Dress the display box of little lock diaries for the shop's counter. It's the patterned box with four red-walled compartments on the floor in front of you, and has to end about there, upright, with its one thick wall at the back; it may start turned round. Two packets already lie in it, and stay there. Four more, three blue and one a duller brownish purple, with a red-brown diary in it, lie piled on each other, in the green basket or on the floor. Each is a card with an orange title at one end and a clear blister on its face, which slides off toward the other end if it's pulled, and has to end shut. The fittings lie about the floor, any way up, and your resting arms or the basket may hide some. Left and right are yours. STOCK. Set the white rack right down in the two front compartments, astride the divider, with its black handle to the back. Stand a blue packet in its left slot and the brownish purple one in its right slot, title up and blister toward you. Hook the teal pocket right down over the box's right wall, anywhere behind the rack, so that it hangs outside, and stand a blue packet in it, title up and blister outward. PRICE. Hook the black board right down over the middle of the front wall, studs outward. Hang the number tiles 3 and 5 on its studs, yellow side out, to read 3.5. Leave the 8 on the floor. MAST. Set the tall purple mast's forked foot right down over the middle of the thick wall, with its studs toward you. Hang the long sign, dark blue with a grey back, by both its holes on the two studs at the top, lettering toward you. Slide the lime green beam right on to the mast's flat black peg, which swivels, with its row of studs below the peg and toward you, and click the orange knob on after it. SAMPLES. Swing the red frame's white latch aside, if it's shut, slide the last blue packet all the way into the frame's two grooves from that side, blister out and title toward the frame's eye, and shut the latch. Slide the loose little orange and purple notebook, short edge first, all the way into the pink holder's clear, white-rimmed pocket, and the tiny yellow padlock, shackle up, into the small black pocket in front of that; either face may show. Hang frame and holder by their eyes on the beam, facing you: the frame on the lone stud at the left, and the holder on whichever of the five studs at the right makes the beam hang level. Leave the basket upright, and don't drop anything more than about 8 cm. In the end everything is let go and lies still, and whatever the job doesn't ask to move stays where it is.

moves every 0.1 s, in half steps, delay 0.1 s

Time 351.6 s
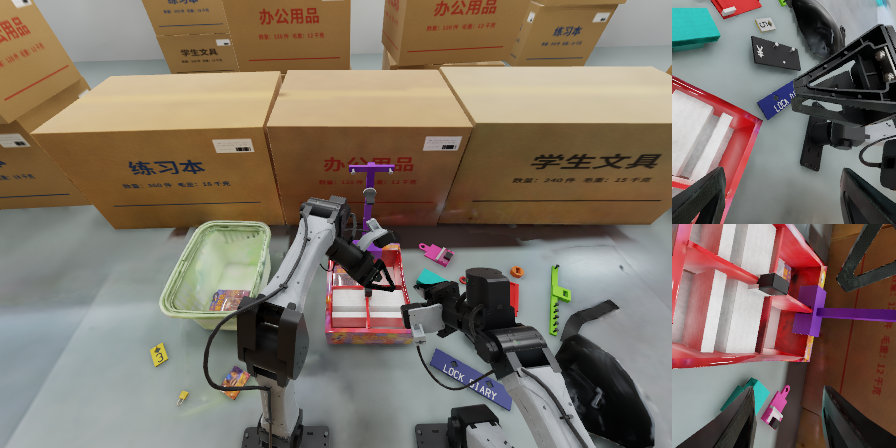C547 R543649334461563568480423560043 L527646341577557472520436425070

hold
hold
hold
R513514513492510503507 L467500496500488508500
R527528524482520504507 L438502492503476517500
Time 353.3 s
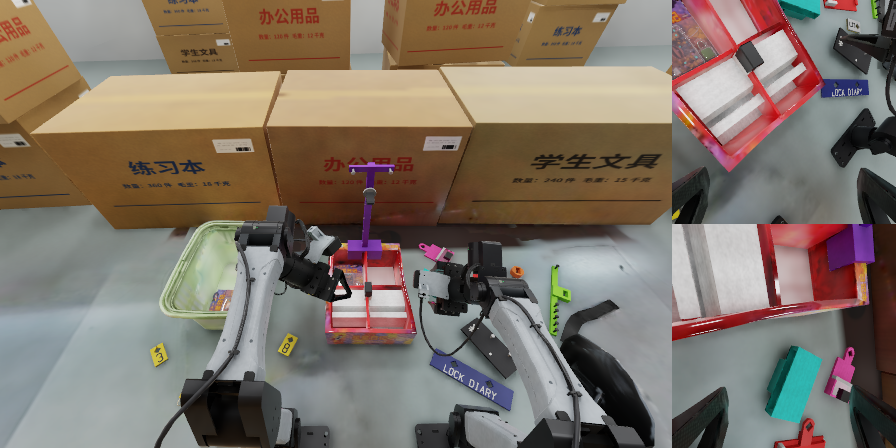C547 R559665351475583549516454587080 L491644336562578510569452447092

R551556531458540514500 L393502503504446533505
R550558530458540514500 L391502504504444533500
R551560528456540516500 L391502504506444534500
R555562530456540516500 L390500506506444534500
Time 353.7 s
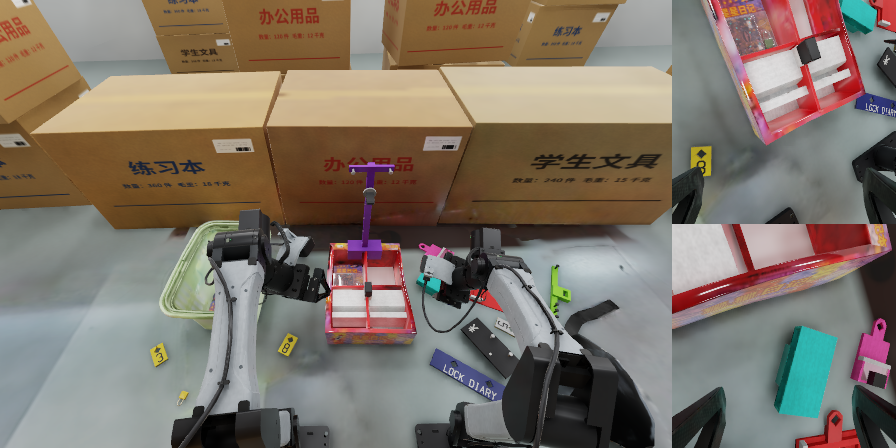C547 R567673360476590537534472590080 L477643335548584525586462465097

R557562531456540513500 L388498504506442534500
R555562530456538513500 L384496506506442534500
R554564528456538513500 L383494504507442535500
R540550508465530510500 L384492503507442535500
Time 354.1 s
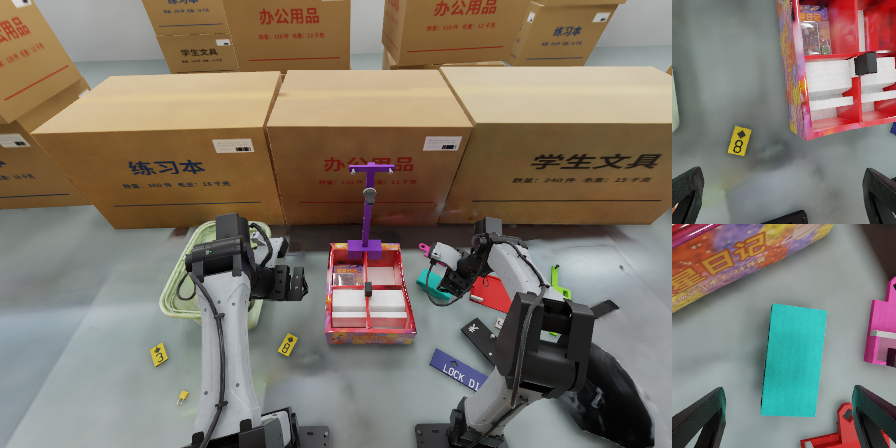C547 R576680370475593526551489586080 L462643334530589535595473488097

R523536489475520506500 L385490502507442533500
R507522473480512503500 L414490502507456527500
R504516476484508501500 L418490500507458524500
R506516480486506500500 L424490500507460524500
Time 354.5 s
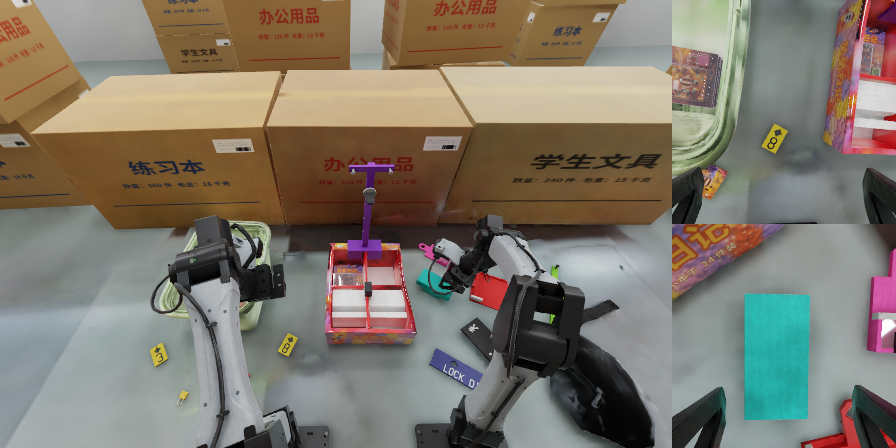C547 R578683371474594522556496583080 L451642333514591540598482506097

R506514483489506500500 L421488497507460524500
R506514486490504499500 L436488499507468521500
R506512489492504500500 L442488499507472518500
R504512493 L445488499507474518500
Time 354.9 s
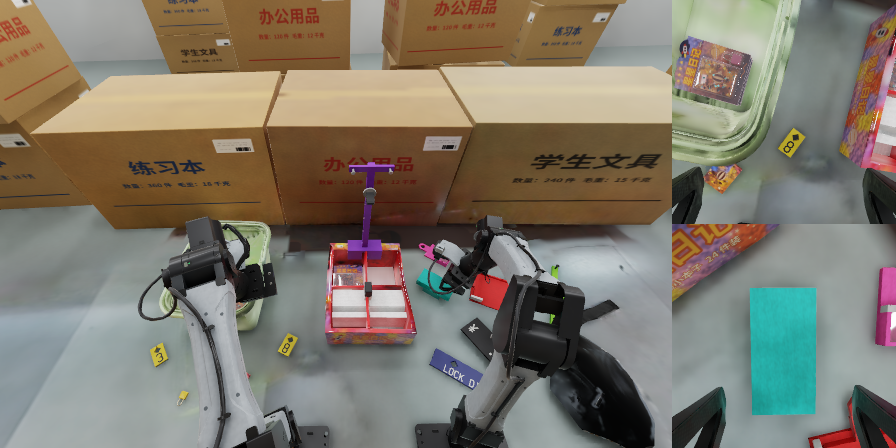C547 R578684369475595519558499582080 L445642332505591541598487518097

R504508496 L445488499507474518500
L448488499507474518500
L451486499507476518500
L453486499509478517500
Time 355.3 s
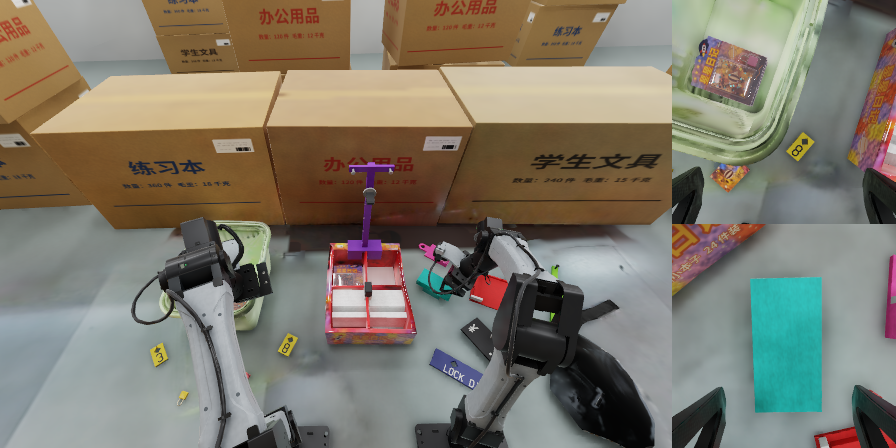C547 R579685369475595517559501581080 L441641331499591542596489524097

L453486499507478516500
L453488499507478516500
L459488499507480516500
L463488500507482516500
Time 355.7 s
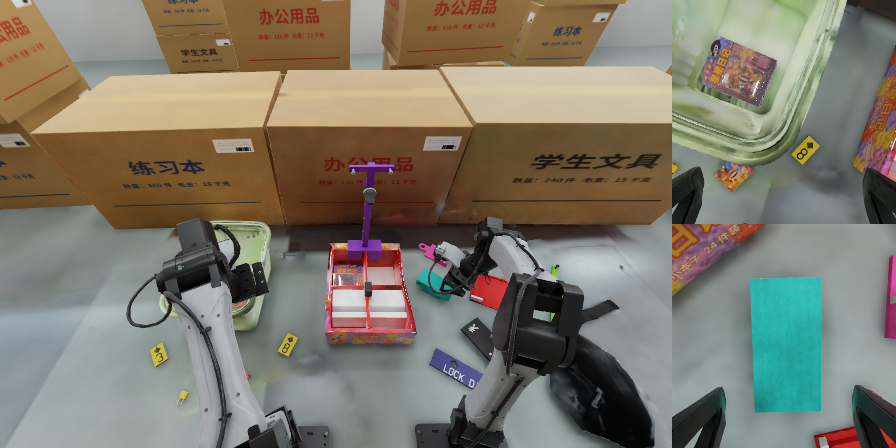C547 R579685369475595517559501581080 L439641331496591542595491528097

L466488500506484514500
L469486500506486514500
L470486499507486513500
L470486499507488513500
